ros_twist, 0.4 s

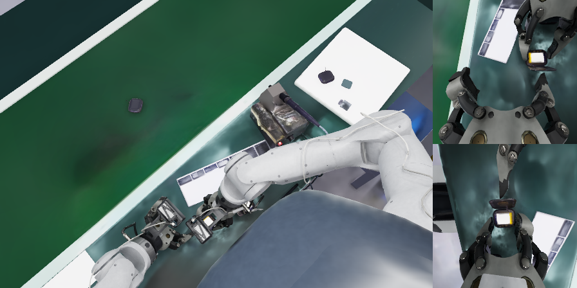R 296 -54 15, 2 51 -86, 100 -4 0, 47. L 363 -2 33, 14 -80 -58, -99 -6 -15, 121. Camera 189 18 1017, 25 -23 -94, -68 -73 0

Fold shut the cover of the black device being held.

right_twist: {linear: {x: 0.000, y: 0.000, z: 0.000}, angular: {x: 0.00, y: 0.00, z: 0.00}}
right_gripper: {position: 0.042}
left_twist: {linear: {x: -0.001, y: -0.069, z: 0.008}, angular: {x: 0.00, y: 0.00, z: 0.00}}
left_gripper: {position: 0.120}
